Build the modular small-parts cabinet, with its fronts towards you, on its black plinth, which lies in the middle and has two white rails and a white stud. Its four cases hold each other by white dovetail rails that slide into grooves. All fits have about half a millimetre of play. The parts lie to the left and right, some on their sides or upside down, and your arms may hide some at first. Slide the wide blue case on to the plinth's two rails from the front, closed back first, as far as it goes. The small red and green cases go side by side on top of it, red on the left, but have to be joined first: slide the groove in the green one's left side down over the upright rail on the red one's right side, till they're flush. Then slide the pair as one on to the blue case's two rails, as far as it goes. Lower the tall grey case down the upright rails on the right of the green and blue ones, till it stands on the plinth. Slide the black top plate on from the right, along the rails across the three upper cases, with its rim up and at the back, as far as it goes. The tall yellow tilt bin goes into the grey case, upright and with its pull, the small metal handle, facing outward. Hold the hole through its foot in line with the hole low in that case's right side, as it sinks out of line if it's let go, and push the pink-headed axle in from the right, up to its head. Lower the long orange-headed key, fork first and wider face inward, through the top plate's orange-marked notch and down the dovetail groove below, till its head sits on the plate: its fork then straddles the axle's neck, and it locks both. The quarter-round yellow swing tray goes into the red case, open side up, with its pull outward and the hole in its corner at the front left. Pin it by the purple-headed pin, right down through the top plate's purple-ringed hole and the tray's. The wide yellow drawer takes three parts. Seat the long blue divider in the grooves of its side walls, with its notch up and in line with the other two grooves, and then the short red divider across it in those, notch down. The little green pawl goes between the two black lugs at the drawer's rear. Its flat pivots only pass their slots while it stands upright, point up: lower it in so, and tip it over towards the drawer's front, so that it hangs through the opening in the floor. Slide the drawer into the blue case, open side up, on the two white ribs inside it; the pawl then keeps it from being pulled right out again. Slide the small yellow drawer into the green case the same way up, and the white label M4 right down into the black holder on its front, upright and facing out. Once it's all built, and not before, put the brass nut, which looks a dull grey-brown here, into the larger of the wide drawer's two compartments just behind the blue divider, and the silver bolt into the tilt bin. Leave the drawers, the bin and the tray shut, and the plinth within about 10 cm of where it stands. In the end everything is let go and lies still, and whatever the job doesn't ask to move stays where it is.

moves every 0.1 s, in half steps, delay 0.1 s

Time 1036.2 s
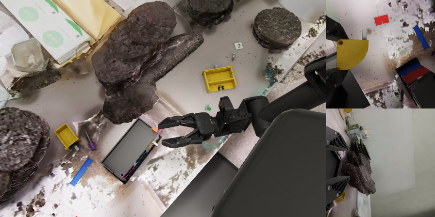C572 R497682291402491480478524595049e614636314 L455685205514593535590473534051e473580124

L500454520504500496490
L509442525505498489490
L505430532510498490490e496486501
L500456520506498494490e499486501
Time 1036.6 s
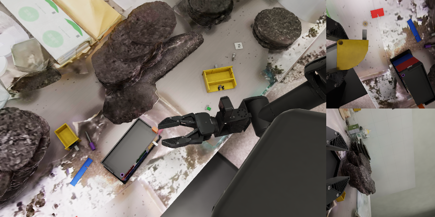C572 R497682291402491480478524595049e614636314 L456674210520590539588466534051e473580124

L509472528505498489490
L523470548510496476490
L513474544508496480490
L513488546507496479490
